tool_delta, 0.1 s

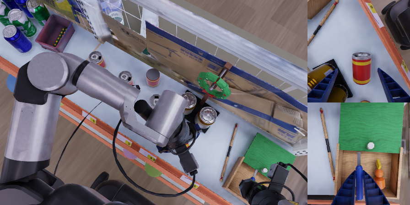R 322 780 -44, 17 94 30, 86 0 -50, 15. L 98 767 89, 27 96 -9, -87 20 -44, 84. Camera 843, 0 96 29, 100 0 0

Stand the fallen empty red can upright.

R500500500500500500485 L498502511500489500501
